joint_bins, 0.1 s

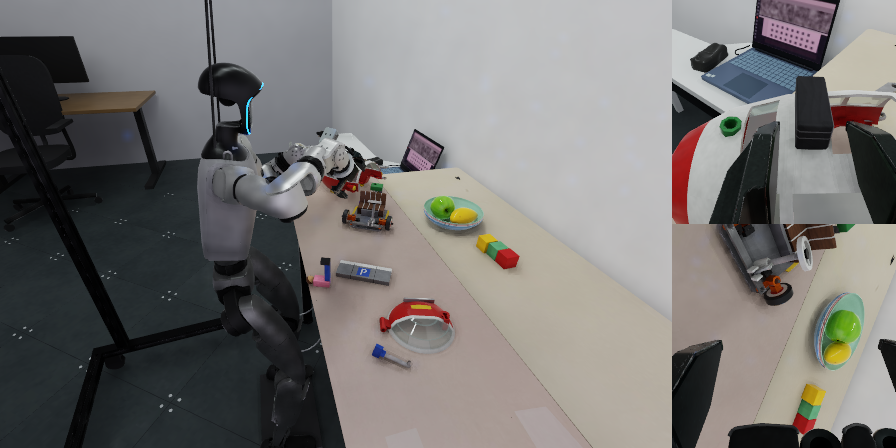R joints -91 -81 61 -28 20 18 51, 302 -63 211, 49 48 -73, 63 39 68, 81. L joints -30 37 8 -21 -58 46 64, 362 290 158, 79 57 -24, 59 -80 3, 35. Camera 69 -845 587, 20 83 -53, 97 -23 0

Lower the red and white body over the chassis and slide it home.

128 128 128 128 128 128 128 254 128 128 128 128 128 128 128 112
